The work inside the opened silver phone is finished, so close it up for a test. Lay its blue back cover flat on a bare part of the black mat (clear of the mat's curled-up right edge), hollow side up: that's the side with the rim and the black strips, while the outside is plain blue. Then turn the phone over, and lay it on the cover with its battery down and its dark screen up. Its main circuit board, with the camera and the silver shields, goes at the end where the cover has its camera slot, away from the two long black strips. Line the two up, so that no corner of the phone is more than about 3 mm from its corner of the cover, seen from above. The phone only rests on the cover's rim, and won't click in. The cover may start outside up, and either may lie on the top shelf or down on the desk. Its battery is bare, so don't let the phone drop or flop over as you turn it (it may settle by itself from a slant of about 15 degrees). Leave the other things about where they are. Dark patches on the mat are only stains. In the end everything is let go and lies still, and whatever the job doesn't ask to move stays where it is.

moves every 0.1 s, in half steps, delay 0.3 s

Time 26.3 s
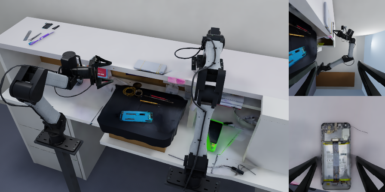C542 R574703515503591542599502489097 L464688500600499500499400501098

R497494490
R497494490
R497494490
R497494490
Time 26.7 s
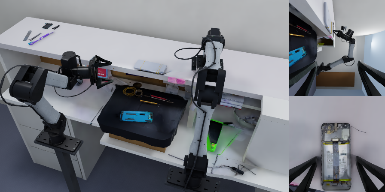C542 R574703515503590543599502489097 L464688500600499500499400501098

R497494490
R497494492
R500494496
R500494498
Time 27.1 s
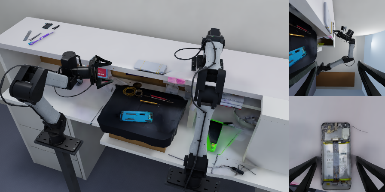C542 R574703515503590543599502489097 L464688500600499500499400501098

R500494500
R498494502
R500494502
R500496502
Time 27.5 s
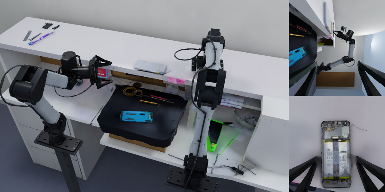C542 R573703514503590543599502489097 L464688500600499500499400501098

R500496502
R500496502
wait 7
R500496502502500500460
R500496502502500498460
R500498500500500498480
R500498500500500500487
R498498500500500500487
R498498500500500500487
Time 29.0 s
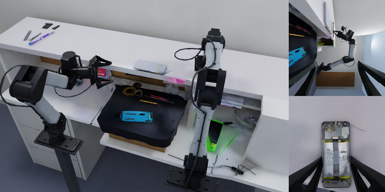C542 R574702514503590544599502489069 L464688500600499500499400501098

R498490500 L504502496
R498484500 L507502491
R487460491507502505490 L516506484500502500500
R476442487513506509490 L523510475500504500500
R446434466525514521490 L533516468498506500500
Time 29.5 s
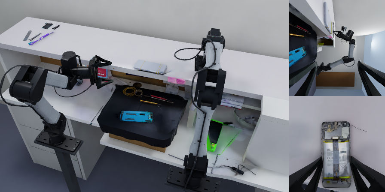C542 R573702514503590543599502489069 L464688500600499500499400501098

R417430445536520532490 L534522466496506502500
R389454430540520548490 L534526466494506503500
R375482426539518558490 L535528468496506502500
R377512428532516569490 L537530470496506502500
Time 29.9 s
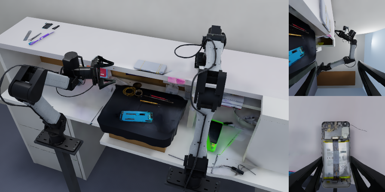C542 R571694511503586551599506484069 L467688497600498498498400499098

R381528429527514573490 L537532472494506503500
R384530433519508578490 L537536476491506505500
R386528433515502581490 L537536476491506505500
R388526434512496583490 L538532480493504505500
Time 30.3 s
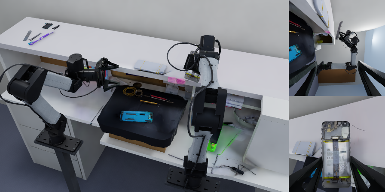C542 R554686501492566574592533481069 L473688492600497493497400497098

R387528432510492583490 L538528481493504505500
R386534433504486584490 L535524486494504505500
R385540431498482583490 L533518488
R382548439491476582490 L531510490
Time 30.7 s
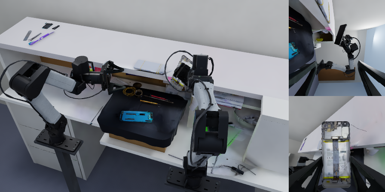C542 R538686491473545585573567488069 L479691489599498489498400498098

R381554445487474580490 L529506493
R377558468480472575490 L528506495
R378562488476470569490 L526506495
R394562510472476554490 L524506495
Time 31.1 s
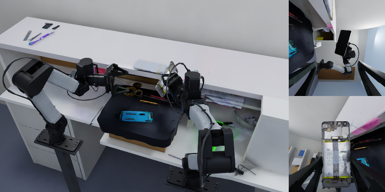C542 R519686481451519585541591504069 L483693487599499488499400500098

R414568518468482540490 L522506495
R444554517474492523490 L518506496
R465540512481500512490 L515506494
R485526508489502505490 L513506494
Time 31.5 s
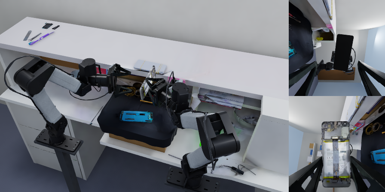C542 R500688479434499575507599508069 L485693487599499488499400500098

R493516507494502503490 L511506495
R495518507 L509506495
R495518507 L509506493
R494520505 L509506493
